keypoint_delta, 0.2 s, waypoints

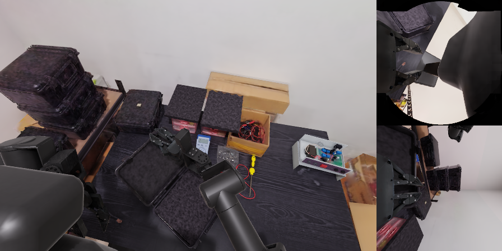R -134 591 394, -76 19 62, 63 0 78, 24. L -295 635 58, 20 79 -58, -97 6 -24, 59. Camera 861, 0 81 59, 100 0 0

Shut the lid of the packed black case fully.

R504496498504500505496500495 L499500499505502505496501503
